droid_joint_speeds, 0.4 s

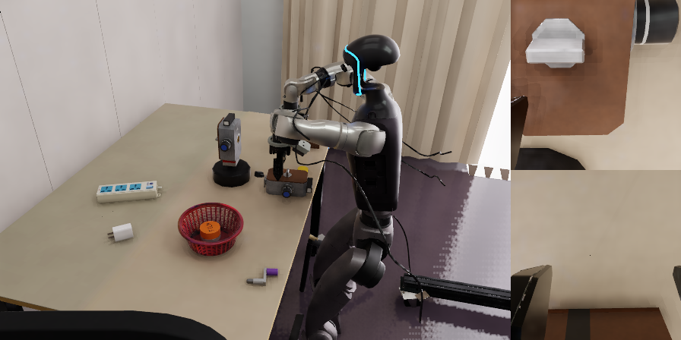R joints -94 -68 90 -3 18 28 76, 293 -172 99, -1 -1 -100, 98 19 -1, 59. L joints -106 43 -97 -4 -8 -10 -70, 255 46 84, 0 2 -100, -22 98 2, 81. Camera -97 1120 756, 32 -80 -51, -93 -37 0

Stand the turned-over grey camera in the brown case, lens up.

[-0.13, -0.01, 0.19, 0.00, 0.11, -0.04, -0.08, 0.27, -0.01, -0.16, 0.02, 0.12, -0.03, 0.04, -0.02, 0.00]
